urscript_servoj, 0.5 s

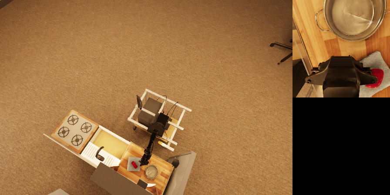R joints 5 15 36 4 41 -77, 271 16 23, -1 0 -100, 98 -22 -1, 27. Camera 331 63 1338, -39 -21 -90, -47 88 0
servoj([0.0845, 0.2641, 0.6268, 0.0764, 0.7105, -1.3366])
rq_move(108)

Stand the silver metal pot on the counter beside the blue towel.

servoj([0.3344, 0.1575, 0.5793, -0.0292, 0.7998, -0.7307])
rq_move(106)
